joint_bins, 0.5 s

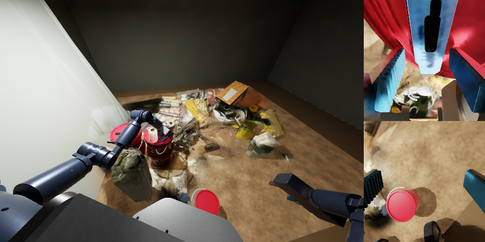R joints 132 -67 38 127 31 -113 -87, 449 -332 132, 43 5 -90, -40 -89 -24, 74. L joints 32 79 103 42 -28 -72 27, 706 303 12, 45 -19 -87, 44 90 3, 38. Torso joints 157. Base. Head 18 42. Camera 146 26 695, 71 23 -66, 31 -95 1

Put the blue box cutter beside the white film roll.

128 128 128 128 128 128 128 205 119 126 126 151 129 97 119 105 128 128 128 128 128 128
